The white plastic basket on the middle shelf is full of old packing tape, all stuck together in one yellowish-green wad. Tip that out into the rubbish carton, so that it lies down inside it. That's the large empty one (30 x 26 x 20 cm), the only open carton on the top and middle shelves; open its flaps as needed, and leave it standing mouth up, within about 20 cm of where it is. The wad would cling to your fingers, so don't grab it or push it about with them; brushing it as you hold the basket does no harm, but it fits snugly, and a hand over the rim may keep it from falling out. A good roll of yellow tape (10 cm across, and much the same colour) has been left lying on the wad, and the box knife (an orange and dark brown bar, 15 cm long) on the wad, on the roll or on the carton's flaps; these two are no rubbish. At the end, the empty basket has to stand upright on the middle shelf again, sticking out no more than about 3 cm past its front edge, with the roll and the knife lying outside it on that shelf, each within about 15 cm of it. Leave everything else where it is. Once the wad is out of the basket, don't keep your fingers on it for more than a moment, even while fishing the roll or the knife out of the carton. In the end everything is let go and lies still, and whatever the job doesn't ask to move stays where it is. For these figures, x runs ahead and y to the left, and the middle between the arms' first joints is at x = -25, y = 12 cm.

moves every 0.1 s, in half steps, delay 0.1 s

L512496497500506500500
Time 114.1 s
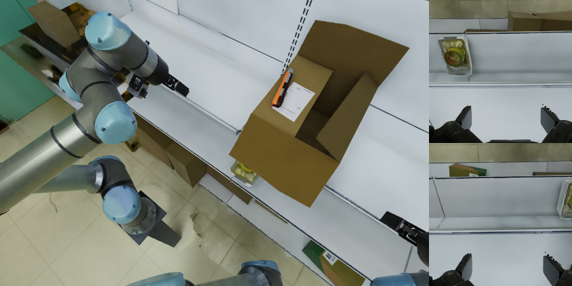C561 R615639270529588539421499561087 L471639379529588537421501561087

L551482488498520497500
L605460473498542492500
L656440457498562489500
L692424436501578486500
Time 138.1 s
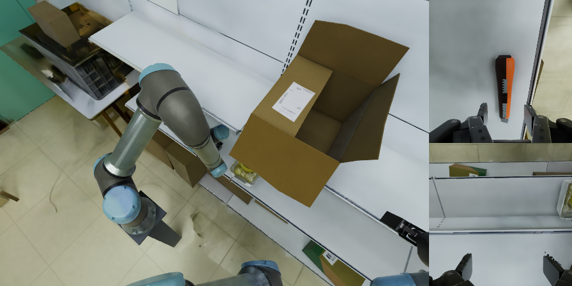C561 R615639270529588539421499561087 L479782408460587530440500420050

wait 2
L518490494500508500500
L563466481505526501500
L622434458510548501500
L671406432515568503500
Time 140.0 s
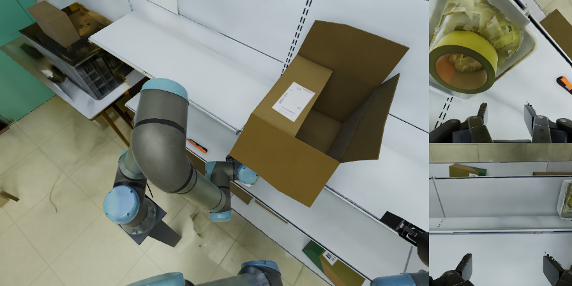C561 R615639270529588539421499561087 L535752372499579562400505493050

L534540455486514511500
L510512485495504503500
hold
hold
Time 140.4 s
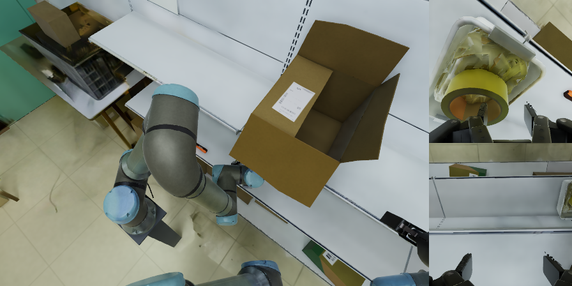C561 R615639270529588539421499561087 L539757366499583556400499499050

hold
L501508506
L501514513
L500520516
L499518514
L501518513
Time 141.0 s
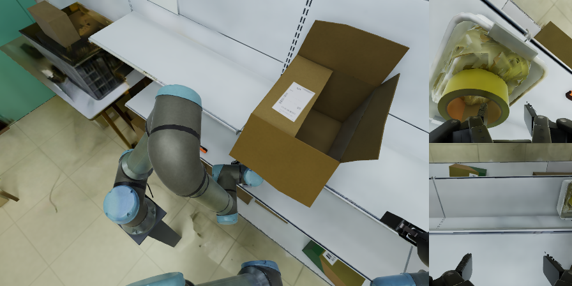C561 R615639270529588539421499561087 L540759368499583556400500499050

L501516513
L502514511
L501512509
L501512509
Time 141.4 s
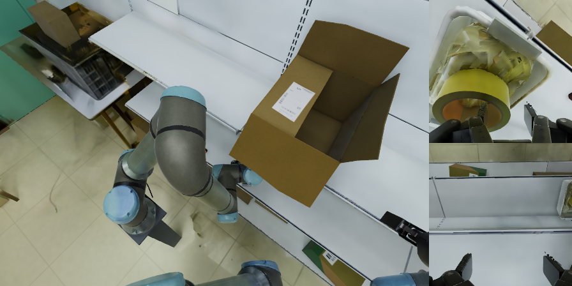C561 R615639270529588539421499561087 L540762370499583556400500499050

L501510509
L501510506
L501508506
L501508506
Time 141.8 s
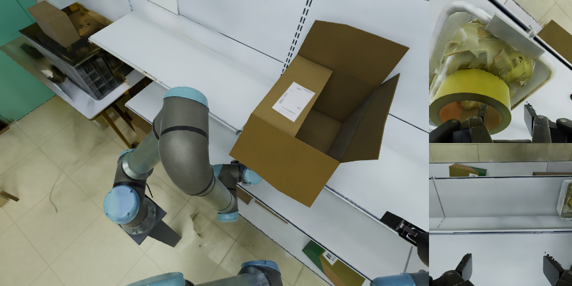C561 R615639270529588539421499561087 L540763371499583556400500499050

L500506507
L500506504
L500506504
L500506504
